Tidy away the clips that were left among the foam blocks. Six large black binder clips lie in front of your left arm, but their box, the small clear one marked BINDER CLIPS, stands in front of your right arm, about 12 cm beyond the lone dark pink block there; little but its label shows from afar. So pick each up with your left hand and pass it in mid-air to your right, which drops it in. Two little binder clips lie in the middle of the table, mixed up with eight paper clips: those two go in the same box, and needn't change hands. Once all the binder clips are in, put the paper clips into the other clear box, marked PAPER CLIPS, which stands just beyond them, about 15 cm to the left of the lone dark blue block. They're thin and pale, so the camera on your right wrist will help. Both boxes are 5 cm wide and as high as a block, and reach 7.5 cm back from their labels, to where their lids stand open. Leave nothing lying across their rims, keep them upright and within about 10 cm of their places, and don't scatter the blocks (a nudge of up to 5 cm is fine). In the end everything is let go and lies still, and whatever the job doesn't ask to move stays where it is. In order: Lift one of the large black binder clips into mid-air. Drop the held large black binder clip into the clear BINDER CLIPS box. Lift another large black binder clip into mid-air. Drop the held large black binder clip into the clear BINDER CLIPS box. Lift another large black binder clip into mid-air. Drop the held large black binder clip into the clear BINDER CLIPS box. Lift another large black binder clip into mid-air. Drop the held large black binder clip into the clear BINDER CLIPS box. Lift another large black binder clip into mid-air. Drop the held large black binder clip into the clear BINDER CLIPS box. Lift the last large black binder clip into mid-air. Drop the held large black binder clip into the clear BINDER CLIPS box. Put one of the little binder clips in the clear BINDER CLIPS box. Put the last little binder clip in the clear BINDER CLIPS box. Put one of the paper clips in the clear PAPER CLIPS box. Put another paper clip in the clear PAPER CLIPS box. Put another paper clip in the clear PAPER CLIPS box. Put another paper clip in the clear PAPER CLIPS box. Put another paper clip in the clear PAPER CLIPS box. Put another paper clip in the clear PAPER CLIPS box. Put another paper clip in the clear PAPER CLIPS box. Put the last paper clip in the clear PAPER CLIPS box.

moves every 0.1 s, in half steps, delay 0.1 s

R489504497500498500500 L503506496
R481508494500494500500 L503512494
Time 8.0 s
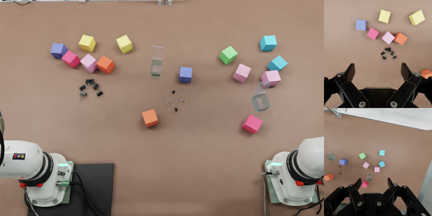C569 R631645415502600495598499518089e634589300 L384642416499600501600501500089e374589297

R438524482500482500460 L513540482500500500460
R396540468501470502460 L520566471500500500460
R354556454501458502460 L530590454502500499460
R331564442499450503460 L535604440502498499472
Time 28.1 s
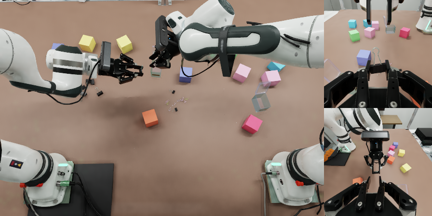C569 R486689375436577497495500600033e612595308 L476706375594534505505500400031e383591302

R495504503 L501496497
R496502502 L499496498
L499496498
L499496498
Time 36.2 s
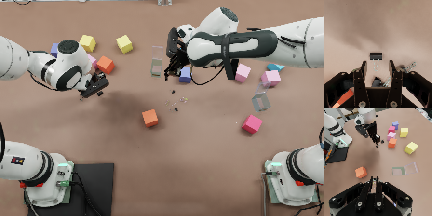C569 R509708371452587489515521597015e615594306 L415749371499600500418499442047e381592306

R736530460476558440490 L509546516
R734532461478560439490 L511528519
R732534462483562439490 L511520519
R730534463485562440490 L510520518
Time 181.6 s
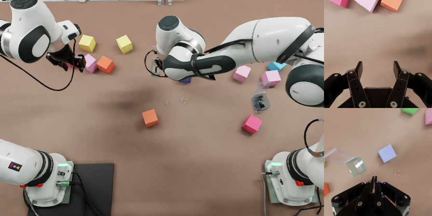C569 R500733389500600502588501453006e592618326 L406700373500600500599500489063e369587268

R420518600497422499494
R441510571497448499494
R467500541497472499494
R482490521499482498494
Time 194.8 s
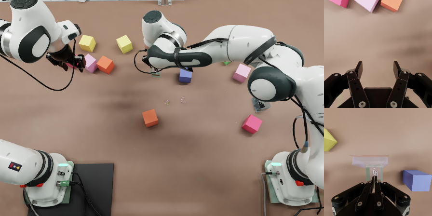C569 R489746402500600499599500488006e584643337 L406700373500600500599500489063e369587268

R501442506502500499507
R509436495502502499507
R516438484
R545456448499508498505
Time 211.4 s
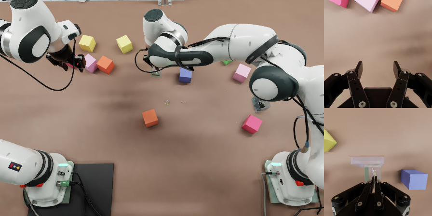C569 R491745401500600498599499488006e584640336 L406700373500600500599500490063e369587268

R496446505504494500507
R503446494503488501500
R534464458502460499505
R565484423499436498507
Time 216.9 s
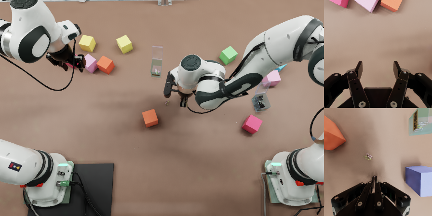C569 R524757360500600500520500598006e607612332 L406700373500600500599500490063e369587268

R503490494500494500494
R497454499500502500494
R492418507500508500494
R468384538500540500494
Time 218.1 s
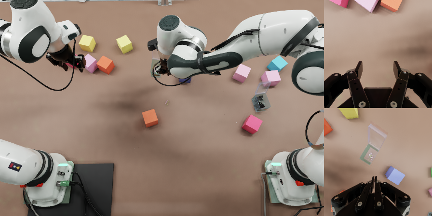C569 R501734391501600503596498529006e596620332 L406700373500600500599500490063e369587268

R405512588493594504494
R431506558493562504494
R452500533495536503494
R471494514495518503494
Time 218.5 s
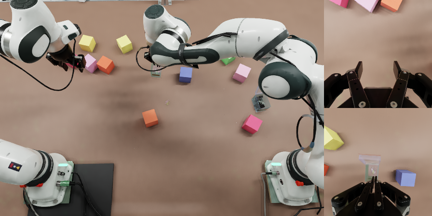C569 R491737403501600502600499492006e586634335 L406700373500600500599500490063e369587268

R483490502495510503494
R488488495495506503494
R492488493495506503494
R493490492495504503494
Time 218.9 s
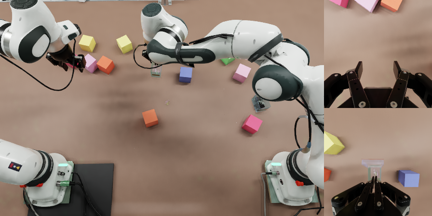C569 R490737404501600502599499489006e585638335 L406700373500600500599500490063e369587268

R494492494
R498494496
hold
hold
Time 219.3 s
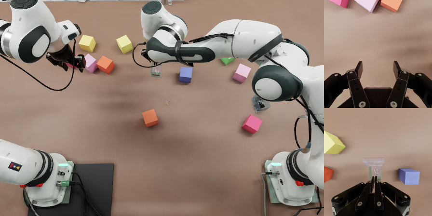C569 R489735403500600500599500487006e584638335 L406700373500600500599500490063e369587268

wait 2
R500506500
R499512498
R499532498
R499552498
R498562501500502500494
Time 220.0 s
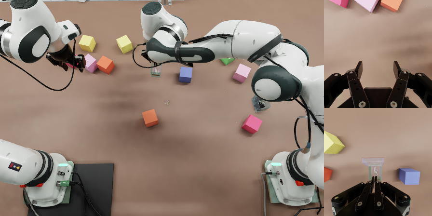C569 R490737402501600500599499487006e584639335 L406700373500600500599500490063e369587268

R495564503
R493546504
R492526507
R490510508
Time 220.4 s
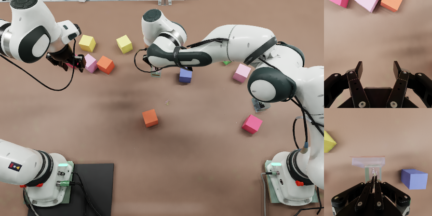C569 R490746402502600498599498487006e583642336 L406700373500600500599500490063e369587268

R491500509
R491494509
R492492507
R494470506504498503514
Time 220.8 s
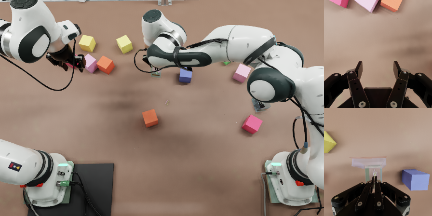C569 R490746402501600499599499487006e583643336 L406700373500600500599500490063e369587268

R495450503504496503507
R501444493503500501507
R507444480
R523458433499514498517
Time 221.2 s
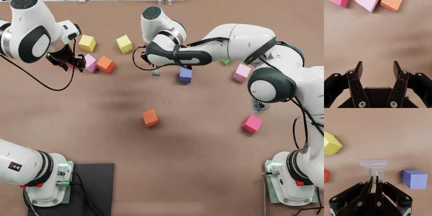C569 R488740404499600501599501486013e583640335 L406700373500600500599500490063e369587268

R536476391497524499519
R552502349496534497519
R565518323498540496506
R576544310500544496500
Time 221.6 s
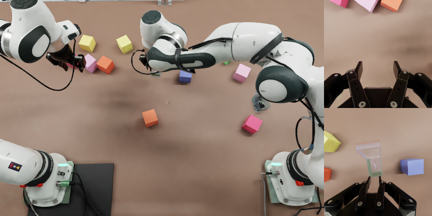C569 R488740389499600500596501471032e585631331 L406700373500600500599500490063e369587268

R583562306501544497500
R583558327501540497500
R580544354502534499500
R566516405502524499500
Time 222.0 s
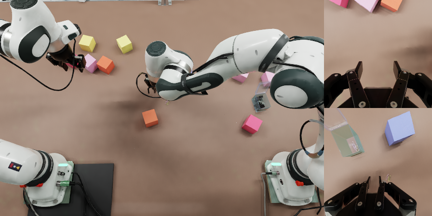C569 R495751363500600499587499450032e587620324 L406700373500600500599500490063e369587268

R552496444502514499500
R538484474503506501500
R530482488
R524484489
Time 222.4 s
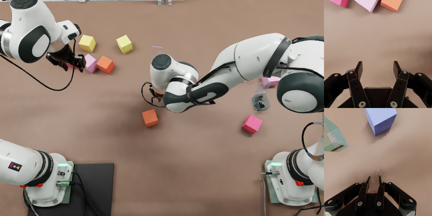C569 R498751358500600499584499446032e588617321 L406700373500600500599500490063e369587268

R522488486
R521490484
R521490484
R522490486
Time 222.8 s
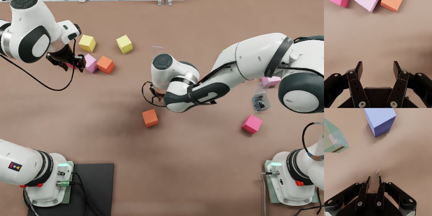C569 R499751358499600500584501445032e589615321 L406700373500600500599500490063e369587268

R521494489
R516498491
R507502496
R502504499
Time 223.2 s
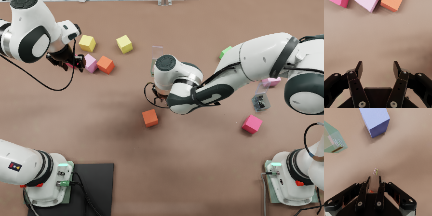C569 R501749356500600501584500446032e590613319 L406700373500600500599500490063e369587268

R496506502
R495504503
R494504501
R494504501
R494504501
R494504501
R494504501
R494504501
R495512503
R498518505
R502532512
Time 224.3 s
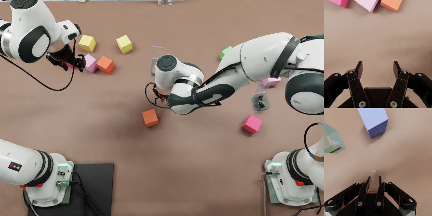C569 R502750356500600500584500445032e590613320 L406700373500600500599500490063e369587268

R508544519
R508540519
R505532518
R500522513
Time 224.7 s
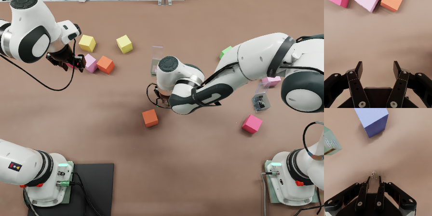C569 R503755357499600499583500444032e590615321 L406700373500600500599500490063e369587268

R498516513504498498500
R497510511504502498500
R495510512504508498500
R497510511504510498500
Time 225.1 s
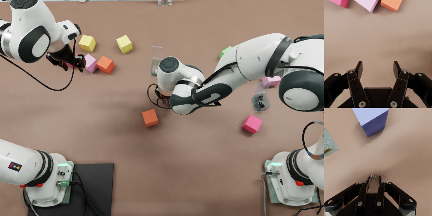C569 R504756357499600499582500443032e589616322 L406700373500600500599500490063e369587268

R497510511504508498500
R496510509504506498500
R496508509
R495508507
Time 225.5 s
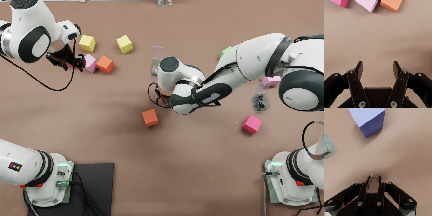C569 R504756357499600499580500440032e589616322 L406700373500600500599500490063e369587268

R497508506
R497508506504498498492
R497508504502496499492
R497506504502494499486
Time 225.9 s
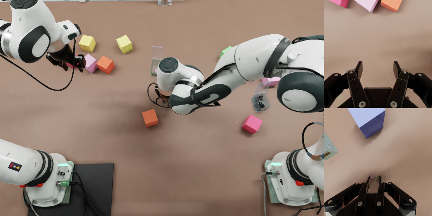C569 R503757358499600500580501439024e588617322 L406700373500600500599500490063e369587268

R503506501501492497493
R503506501501490497488
R504506500501488497494
R504506500499486498488
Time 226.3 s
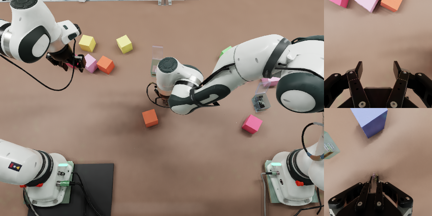C569 R502757358499600500580501440013e588617322 L406700373500600500599500490063e369587268

R506506499499486498493
R508506498499484498488
R508506498499484498488
R510502497498486496494
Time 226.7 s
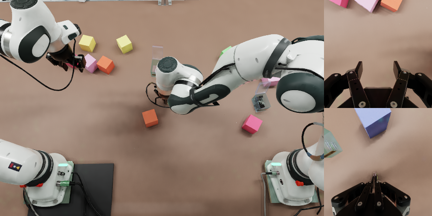C569 R502756359499600501582501443006e588617321 L406700373500600500599500490063e369587268

R510494497498490496494
R507460505498488496494
R506424515498486496494
R491390555499476498494
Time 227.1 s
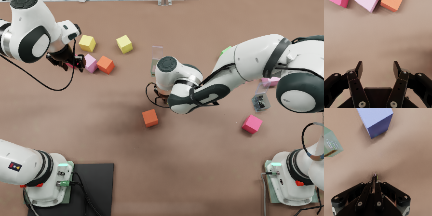C569 R501755360500600501583501445006e589616322 L406700373500600500599500490063e369587268

R483362589499466498494
R474378624497458499494
R466408642496454500494
R457452647494452501494
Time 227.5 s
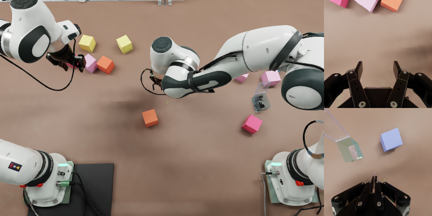C569 R498739374501600503590501457006e590616323 L406700373500600500599500490063e369587268

R446488648491450500494
R444510631491456500494
R447516616494462501494
R461510578495474503494
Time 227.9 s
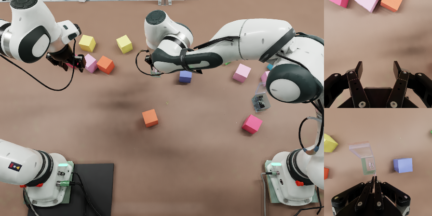C569 R493735395501600502598499478006e588627331 L406700373500600500599500490063e369587268

R473500547496482502494
R485490522498488501494
R492482507499490498494
R498478501499492498494
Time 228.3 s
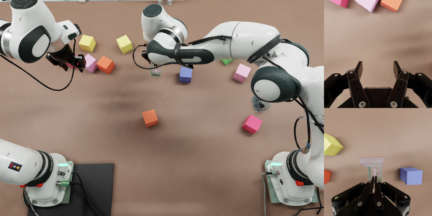C569 R489738403500600501599501484006e584638335 L406700373500600500599500490063e369587268

R501480502499492498494
R504482503499492498494
R504486503497494499494
R504492503
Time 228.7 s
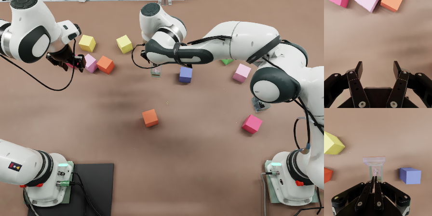C569 R488736402501600501599500486006e583639335 L406700373500600500599500490063e369587268

R504498503
hold
R500504500
R499504498
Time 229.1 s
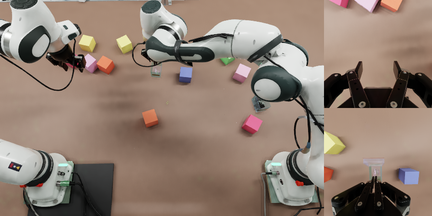C569 R489735403500600500599500487006e584639335 L406700373500600500599500490063e369587268

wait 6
R500506500
R500512500
R500532500
R500550500
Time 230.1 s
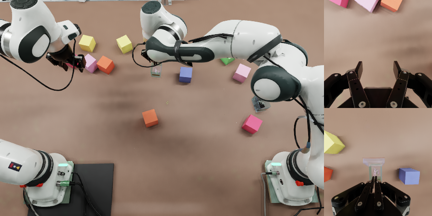C569 R489737403501600499599499487006e584640336 L406700373500600500599500490063e369587268

R498560501
R496562502503502501494
R497544504
R498524505
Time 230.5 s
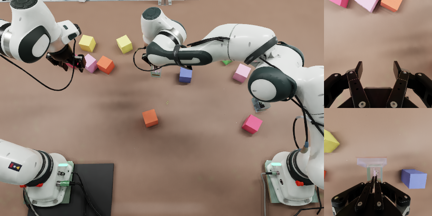C569 R489745402501600498599499488006e583643336 L406700373500600500599500490063e369587268

R498508505
R499498507504504500494
R499492507
R502490504
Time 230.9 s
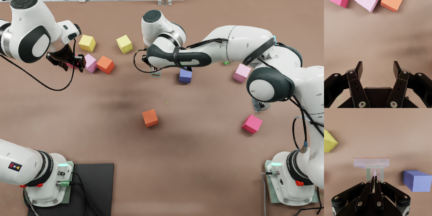C569 R489746403500600499599500488006e583644337 L406700373500600500599500490063e369587268

R502466499502502499514
R504442498502498499507
R505416497502498499507
R510396492
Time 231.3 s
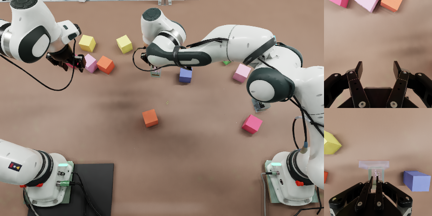C569 R488741404499600501599501487015e583642336 L406700373500600500599500490063e369587268

R525374475
R538360457496496497500
R574354419494492497500
R611356382492490498500
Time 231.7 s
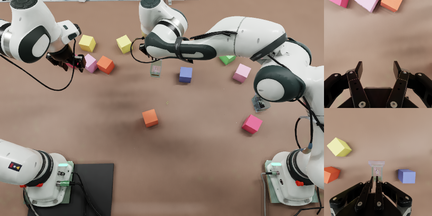C569 R488722404499600504599502489013e588630332 L406700373500600500599500490063e369587268

R648380353491488496500
R673406337491486496500
R685448330495484496532
R690484330495484496532
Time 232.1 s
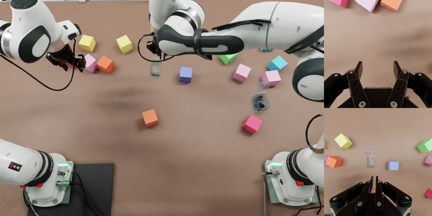C569 R503704387499600501600501495014e601609321 L406700373500600500599500490063e369587268

R677506344498486496532
R663514361499490498519
R624510398500494500507
R590506431
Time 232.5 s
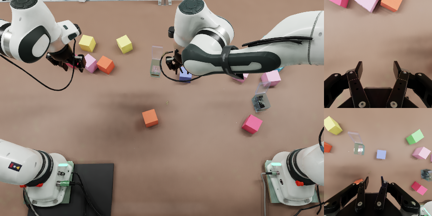C569 R523704368500600500600500501045e613594305 L406700373500600500599500490063e369587268

R556502460
R532502476
R520504482
R516504484
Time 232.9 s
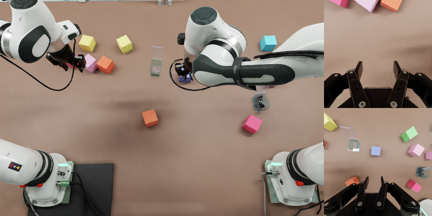C569 R528704365501600502600499501045e617591298 L406700373500600500599500490063e369587268

R516502484
R516500487
R513496491
R508494493
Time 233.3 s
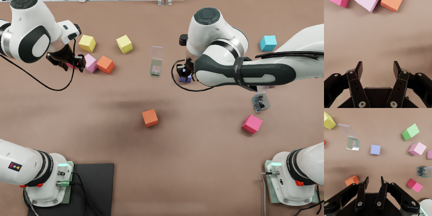C569 R530705364500600500600500501045e617590297 L406700373500600500599500490063e369587268

R503494496
hold
hold
R496502502
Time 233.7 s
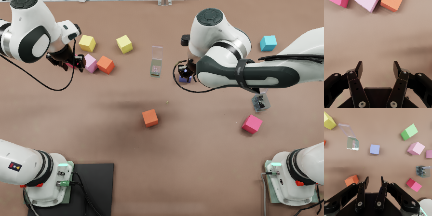C569 R530704363500600501600500501045e618590295 L406700373500600500599500490063e369587268

R496504502
R496504502
R496504502
R496504502
R496504502
R496504502
R496504502
R488504500499504498500
R478504498499510498500
R438506486499536498475
R397506479500562500475
R358528470499580498476
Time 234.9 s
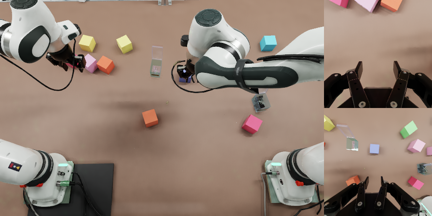C569 R526704361499600500599501488030e616591298 L406700373500600500599500490063e369587268

R341552471501590497491
R364586481498576496500
R394612494498560496500
R436626512500536496500
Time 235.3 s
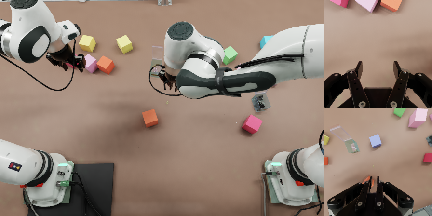C569 R506713353498600499587501451020e607597307 L406700373500600500599500490063e369587268

R466628521503520496500
R482624521504512495500
R489618517505508497500
R490612515507506496500
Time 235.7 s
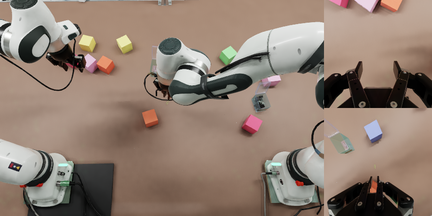C569 R503732355499600497583500445020e599605317 L406700373500600500599500490063e369587268

R491612512507504496500
R491592509507504496500
R490574508507502496500
R490542510507502496500
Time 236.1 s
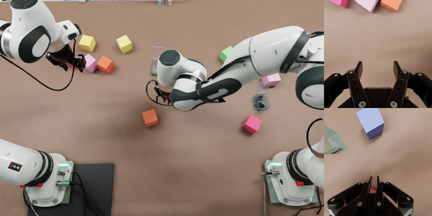C569 R503747355499600497583499444020e595611321 L406700373500600500599500490063e369587268

R491520512507502496500
R490506515507504496500
R492502514507504496500
R495502512507504496500
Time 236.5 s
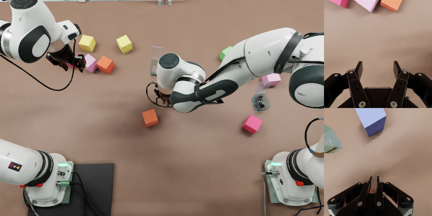C569 R502749355498600497583500444020e593613323 L406700373500600500599500490063e369587268

R496504509507504496500
R497506506506502494500
R497506504
R498504501
